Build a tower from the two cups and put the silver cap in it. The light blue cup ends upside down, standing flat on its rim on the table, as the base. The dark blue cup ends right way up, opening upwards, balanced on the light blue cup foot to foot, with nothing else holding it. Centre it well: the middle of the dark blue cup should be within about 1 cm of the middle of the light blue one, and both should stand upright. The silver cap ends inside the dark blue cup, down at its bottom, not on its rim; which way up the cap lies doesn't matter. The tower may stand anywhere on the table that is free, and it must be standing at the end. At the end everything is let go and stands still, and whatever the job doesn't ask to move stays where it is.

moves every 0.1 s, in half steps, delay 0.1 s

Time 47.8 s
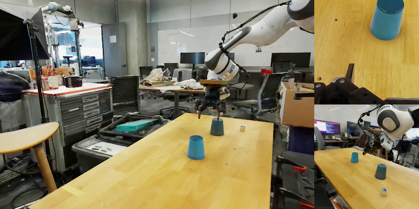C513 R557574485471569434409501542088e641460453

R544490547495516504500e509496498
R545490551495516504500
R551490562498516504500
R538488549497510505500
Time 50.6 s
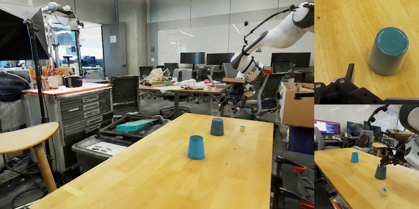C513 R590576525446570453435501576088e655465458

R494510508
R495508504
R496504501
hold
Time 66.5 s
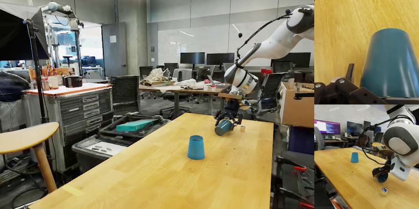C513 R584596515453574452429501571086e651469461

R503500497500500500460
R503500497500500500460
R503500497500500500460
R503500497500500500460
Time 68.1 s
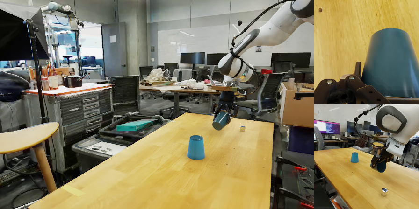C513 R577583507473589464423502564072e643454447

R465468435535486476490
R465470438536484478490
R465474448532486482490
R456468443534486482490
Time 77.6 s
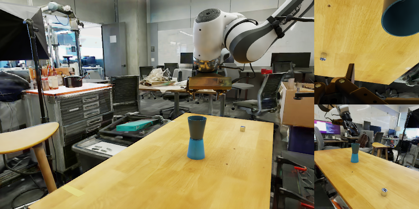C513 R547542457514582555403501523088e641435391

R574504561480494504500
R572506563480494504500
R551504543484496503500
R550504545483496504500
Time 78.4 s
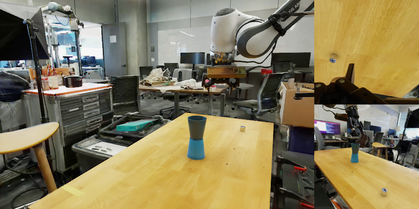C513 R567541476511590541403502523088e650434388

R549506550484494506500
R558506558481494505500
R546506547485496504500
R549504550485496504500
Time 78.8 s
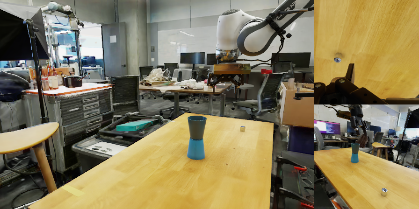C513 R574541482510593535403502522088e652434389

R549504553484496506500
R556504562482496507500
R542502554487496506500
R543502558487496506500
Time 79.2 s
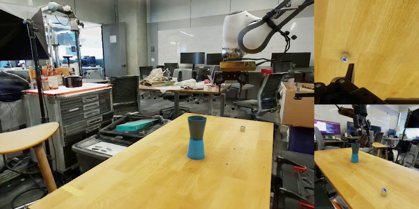C513 R582542489509595529403502523088e653434390

R541502562485494504500
R548504572483494504500
R537506560484496503500
R540510565484496503500
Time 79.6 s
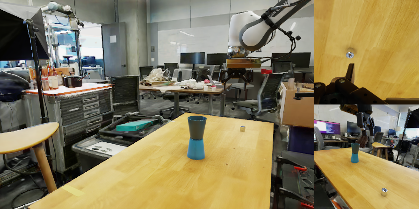C513 R590541497506597524402501522088e653433392

R543512565481496502500
R552512573478498502500
R558528577478498502500
R556544578478498502500
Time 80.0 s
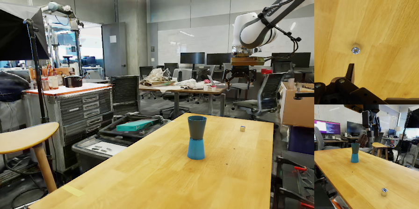C513 R598541505504598518402500522088e652434397

R545550567480496501500
R534568555482496500500
R527582548484496500500
R521592545486496501500
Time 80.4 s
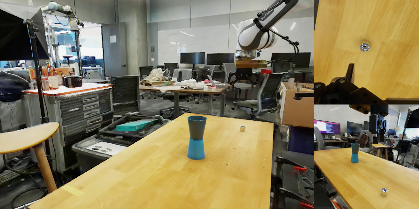C513 R606547512503599511402501522088e649434405

R521598548490496503500
R522602549490498503500
R522604549493498504500
R514578543494498502500
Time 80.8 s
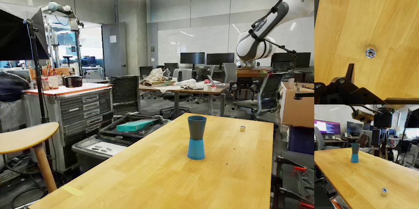C513 R610560516503600506402502522088e645437414

R514580543494496502500
R514582543494496505500
R520592546494498505500
R517576540495498504500e466536566
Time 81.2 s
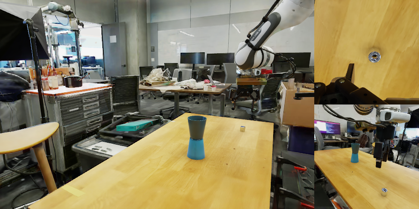C513 R613572519503600503402502521088e642440424

R516584539494498502500e463540569
R511584535
R507584533
R504574530
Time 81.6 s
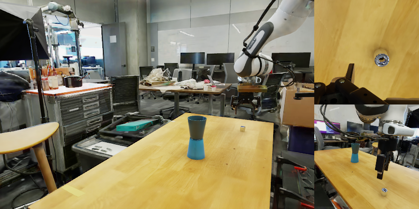C513 R615580522502600500402502522088e639444430

R503566526
R501558523
R501552520
R500546518
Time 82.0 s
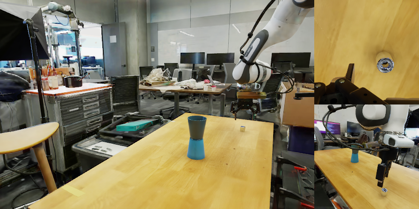C513 R616588523503600500402503521088e636447435

R501542517
R500538516
R500538516
R500538516498498504500
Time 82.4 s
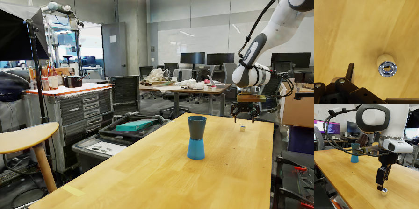C513 R616592524503600500402503521088e635449438

R500536516
R500532516
R500526516
R499522514
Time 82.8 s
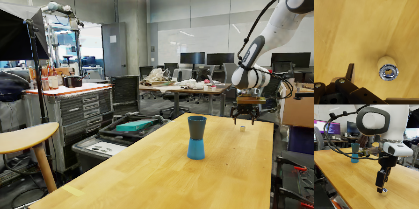C513 R616595524503600499402503521088e634450439

R499518514
R499518514
R499516511
R499514508
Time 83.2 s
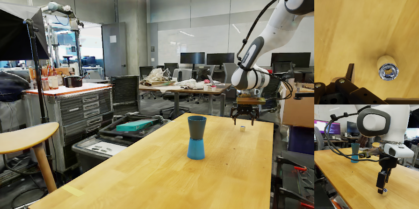C513 R616596525501600499402502521088e634451440

R498508504
hold
hold
R499496498
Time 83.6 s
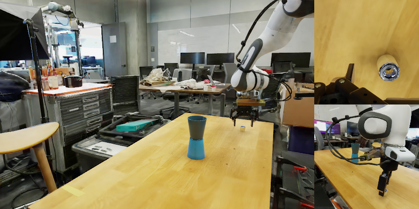C513 R616598526501600499402501520088e634453442

R500496497
R502496496
R502496496
R502496496
R502496496
R502496496
R502496496
R502496496500500500460
R502496496500500500460
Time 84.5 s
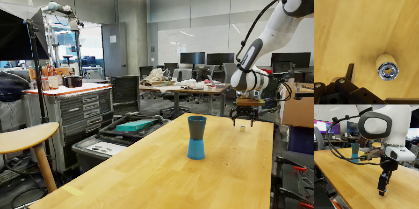C513 R616598526501600499402501520085e634453442

R502496496500500500460
R502496496500500500460
R502498496500500500460
R502498496499500498460
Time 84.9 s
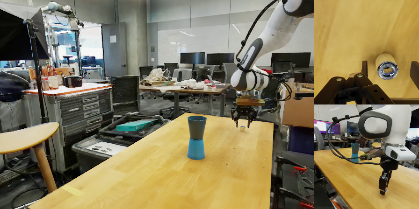C513 R616597526501600500402501520053e634452442

R502500496499500498460
R502500499499500498461
R502500499499500498469
R502502499499500498473
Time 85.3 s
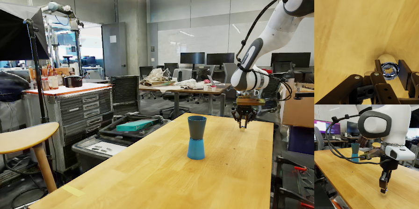C513 R616597526501600499402501520027e634452441

R502500499499500498474
R502500499500500500474
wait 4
R492462491
R483424483
R457402460
R435392440
R424408426
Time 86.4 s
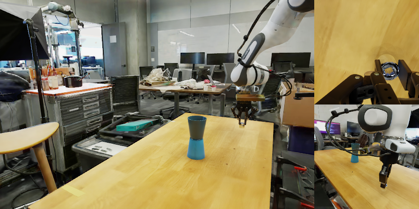C513 R613589524501600499402501520027e635448437

R425428422
R434446425
R457466447
R456468453
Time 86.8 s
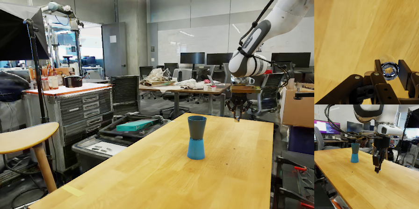C513 R602579513500600499402500519027e637442426

R451464452
R440458446
R449464457
R448460452
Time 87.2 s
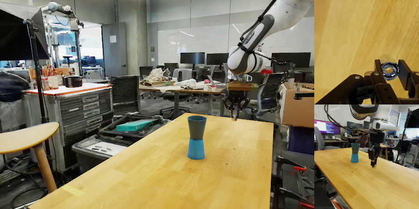C513 R595574506500600499402501519027e638440420

R447458451
R440454446
R452464457
R450462455
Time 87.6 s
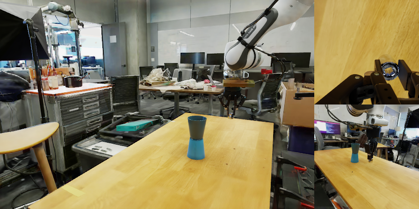C513 R587569499500600499402501519027e639438415

R448460452
R440456446
R450464458
R449462457
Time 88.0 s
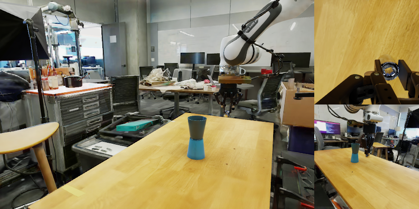C513 R580565491500600498402501519027e641436411

R448460455
R440456449
R450464461
R446462459
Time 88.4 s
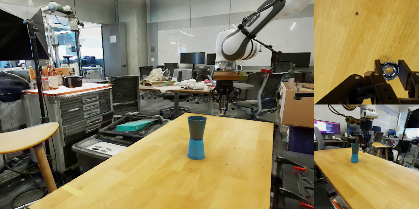C513 R572559483500600498402501519027e642435407

R442462457
R431458451
R442464464
R437468461
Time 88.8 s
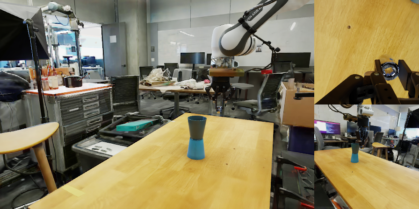C513 R564555475500600499402501519027e643435404

R433474459
R423476450
R437482461
R433484459
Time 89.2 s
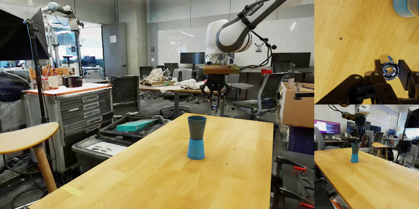C513 R557552468500600499402501519027e642435402

R429488457
R422490453
R430494462
R434498466
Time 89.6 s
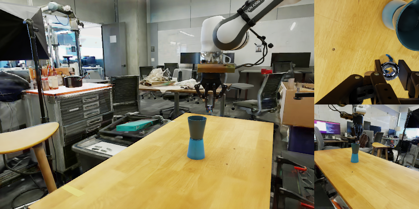C513 R551551461500600500402500519027e641435401

R440500474
R443500477
R445500480
R448500483
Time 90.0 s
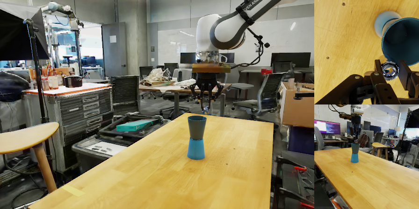C513 R545551456500600500402500519027e640435401

R453500487
R457500491
R460500492
R460500492
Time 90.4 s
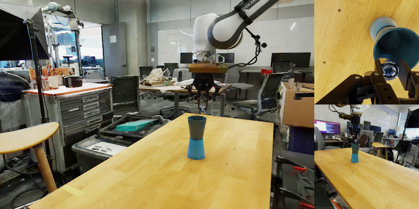C513 R542550453500600499402500519027e638435401

R460500492
R464502494
R467502498
R472502500
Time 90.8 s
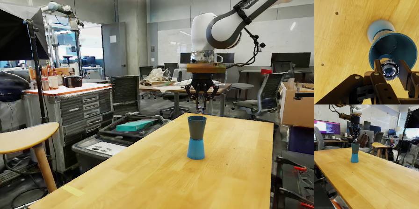C513 R540550452500600499402500519027e637436402

R474500503
R474500503
R474500503
R476502502
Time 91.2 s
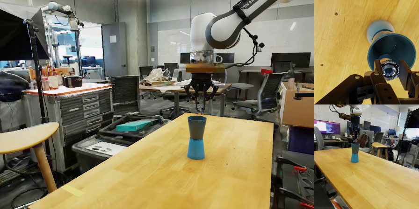C513 R539550452500600500402500520027e636436402

R483502501
R490502500
hold
hold
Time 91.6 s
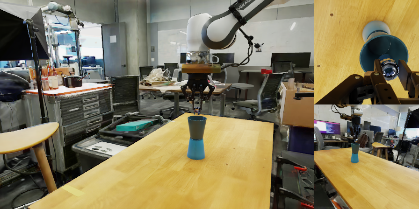C513 R536551452501600499402501521027e634437404

R504498499
R504498499
R504498499
R504498499
R504498499
R504498499
R504498499
R504498499
R506522501
R508544501
R507560502
R502570506
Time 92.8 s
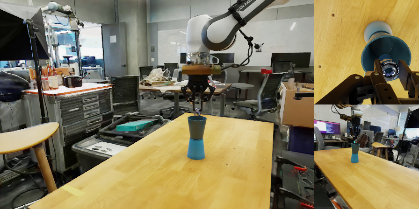C513 R537553452502600499402502520027e634437404

R496558508
R494552508
R492546509
R490542510
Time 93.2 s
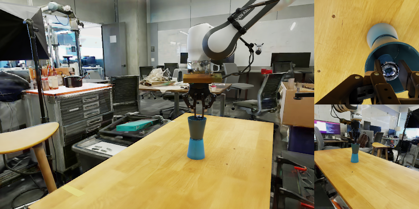C513 R538560451503600499402503520027e632438406

R492534509
R492532509
R492530509
R492532509
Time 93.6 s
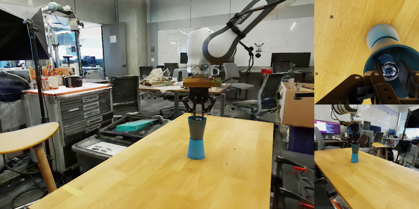C513 R538563451503600499402503520027e630438407

R492534509
R492534509
R494530508
R494524508
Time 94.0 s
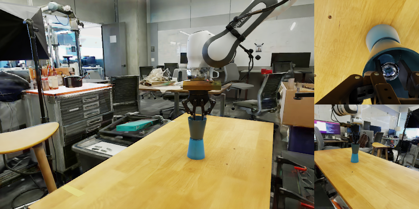C513 R538566451503600499402503520027e629439408

R494518508
R494514508
R495514509
R496512508
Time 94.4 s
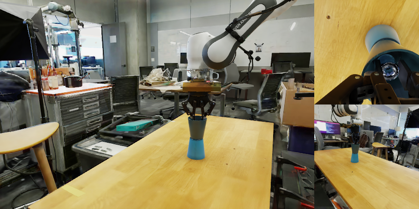C513 R538567452502600499402502520027e628439408

R498510507
R498504504
hold
hold
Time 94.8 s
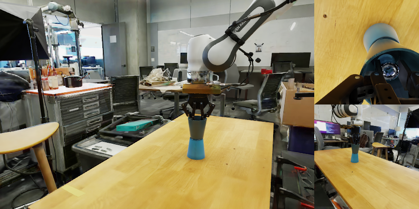C513 R537569452501600499402501521027e628439409

hold
hold
R500498500500500500514
R500498500500500500507
R500498500500500500507
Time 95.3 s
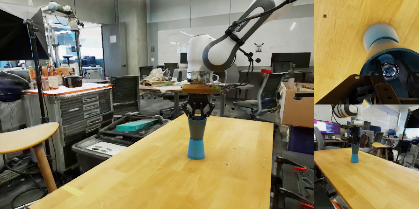C513 R537569452501600499402501521030e628439409

hold
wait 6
R500484500
R500470500
R500446500
